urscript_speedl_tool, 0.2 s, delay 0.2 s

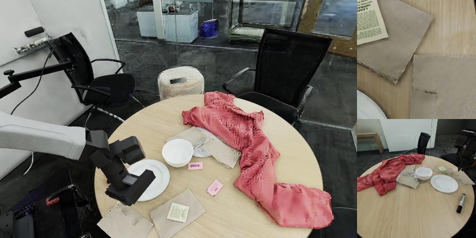R -213 606 350, 25 95 -17, -53 -1 -85, 27. Camera 689, -5 63 77, 100 8 0

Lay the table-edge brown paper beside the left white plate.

speedl(in_tool([0.055, -0.044, 0.131, -0.05, 0.40, 0.08]), a=5)
rq_move(163)
